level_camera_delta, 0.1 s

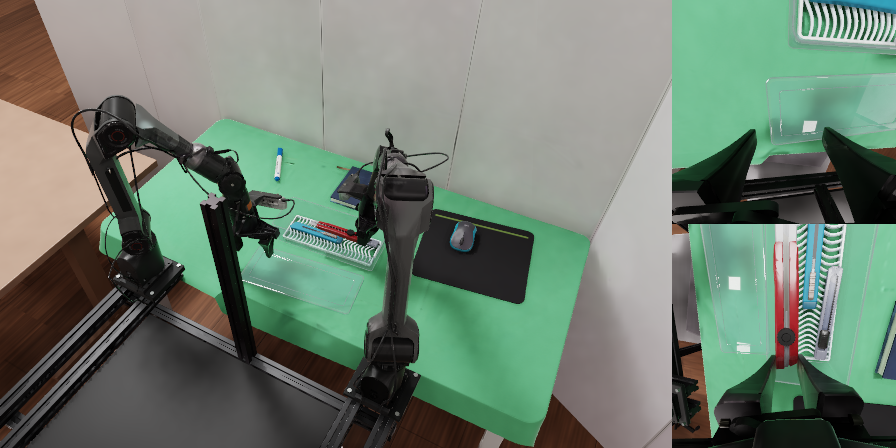R 69 965 888, -21 97 -10, 37 18 91, 26. L -199 987 871, 14 99 -5, 92 -14 -36, 79. Camera 1054, 0 72 69, 100 0 0

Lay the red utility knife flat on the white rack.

R507503499497499498487 L504504502498500499501
